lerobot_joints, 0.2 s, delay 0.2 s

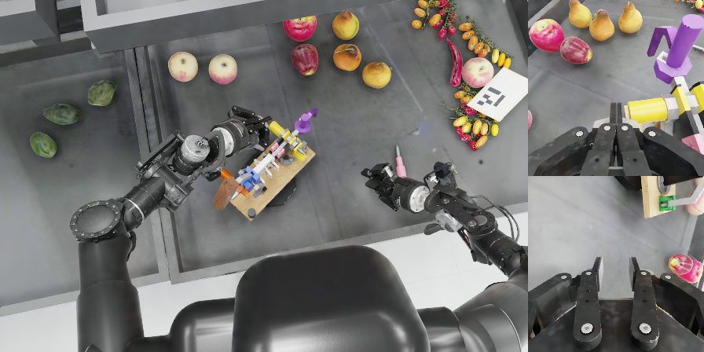R joints 18 -38 29 66 -34 18 0, 347 -259 121, 50 48 -72, 65 34 68, 33. L joints -57 5 -11 -49 -61 12 12, 487 -11 219, 45 -62 -64, -83 -56 -4, 0. Camera 95 30 1314, 23 -2 -97, -9 -100 0
{"right_j1.pos": 17.5, "right_j2.pos": -38.3, "right_j3.pos": 28.7, "right_j4.pos": 65.7, "right_j5.pos": -33.6, "right_j6.pos": 18.1, "right_j7.pos": 0.4, "right_grip.pos": 38, "left_j1.pos": -57.4, "left_j2.pos": 4.7, "left_j3.pos": -11.0, "left_j4.pos": -49.3, "left_j5.pos": -60.5, "left_j6.pos": 12.0, "left_j7.pos": 12.3, "left_grip.pos": 0}

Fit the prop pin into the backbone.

{"right_j1.pos": 18.9, "right_j2.pos": -40.7, "right_j3.pos": 18.5, "right_j4.pos": 70.7, "right_j5.pos": -63.5, "right_j6.pos": -2.6, "right_j7.pos": -3.1, "right_grip.pos": 39, "left_j1.pos": -57.4, "left_j2.pos": 4.7, "left_j3.pos": -11.0, "left_j4.pos": -49.3, "left_j5.pos": -60.5, "left_j6.pos": 12.0, "left_j7.pos": 12.3, "left_grip.pos": 0}
